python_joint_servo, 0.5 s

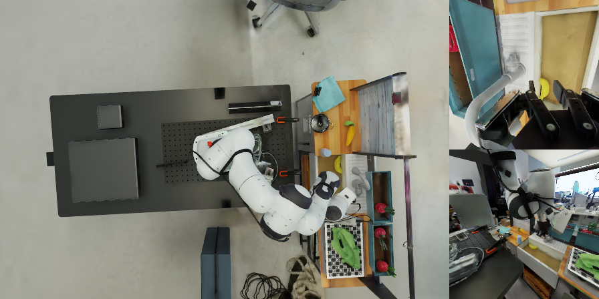R joints -51 49 24 -120 -6 184 -123, 582 -237 141, 40 7 -91, -92 -2 -40, 32. Camera 12 62 2009, -1 -3 -100, 100 -1 -1
arm.servo_j([-0.889, 0.850, 0.416, -2.100, -0.103, 3.205, -2.152])
arm.gripper.move(0.032)

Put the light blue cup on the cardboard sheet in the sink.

arm.servo_j([-0.704, 0.774, 0.327, -2.201, 0.052, 3.260, -1.960])
arm.gripper.move(0.048)
